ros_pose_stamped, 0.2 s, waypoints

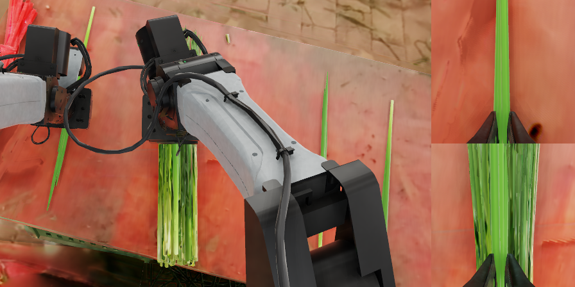R 384 44 93, 35 6 -93, 23 -97 2, 10. L 420 244 14, 49 9 -87, 16 -99 -1, 11. Camera 4 -9 718, 51 -2 -86, 19 -97 13
right_pose: {position: {x: 0.3836, y: 0.0443, z: 0.0932}, orientation: {x: -0.976, y: -0.117, z: -0.181, w: 0.011}}
right_gripper: {position: 0.0103}
left_pose: {position: {x: 0.4202, y: 0.2437, z: 0.0138}, orientation: {x: -0.963, y: -0.079, z: -0.258, w: 0.024}}
left_gripper: {position: 0.0108}

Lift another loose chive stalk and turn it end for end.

right_pose: {position: {x: 0.3879, y: 0.0468, z: 0.1040}, orientation: {x: -0.973, y: -0.111, z: -0.199, w: 0.020}}
right_gripper: {position: 0.0088}
left_pose: {position: {x: 0.4153, y: 0.2441, z: 0.0099}, orientation: {x: -0.965, y: -0.079, z: -0.248, w: 0.020}}
left_gripper: {position: 0.0070}
